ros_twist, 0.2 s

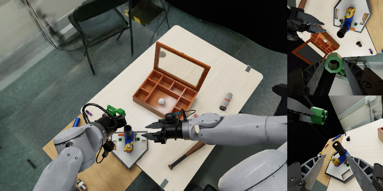R 308 -149 128, 53 77 -36, 54 -63 -56, 53. L 378 -67 230, 40 -58 -71, 37 81 -46, 44. Camera 91 -19 902, 41 -23 -88, -48 -88 0

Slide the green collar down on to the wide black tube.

right_twist: {linear: {x: 0.000, y: 0.000, z: 0.000}, angular: {x: 0.00, y: 0.00, z: 0.00}}
right_gripper: {position: 0.053}
left_twist: {linear: {x: 0.000, y: -0.034, z: -0.033}, angular: {x: 0.35, y: 0.48, z: 0.41}}
left_gripper: {position: 0.000}
